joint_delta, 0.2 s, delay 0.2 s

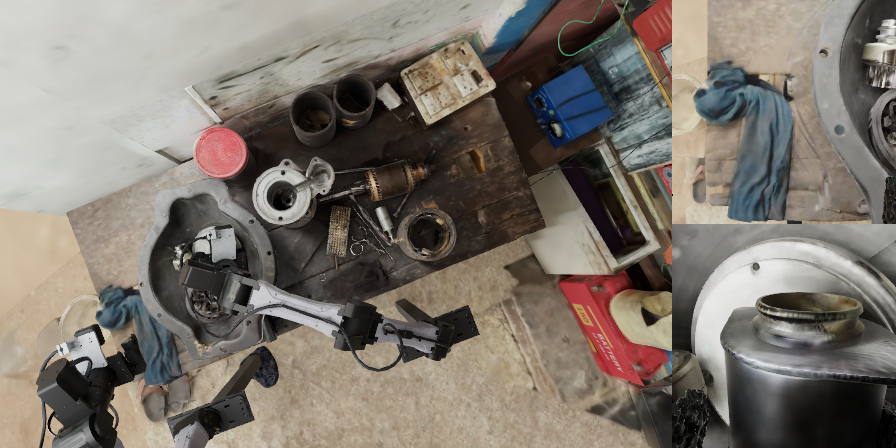R joints 52 141 139 -62 14 64, 379 122 124, 43 18 -88, -19 -94 -29, 68. L joints 11 75 99 -85 5 10, 268 347 323, 48 0 -88, -1 -100 -1, 93. Camera 292 -147 1404, 5 -1 -100, -35 -94 0

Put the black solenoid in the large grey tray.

R501493504519514499501 L500500500500500500501
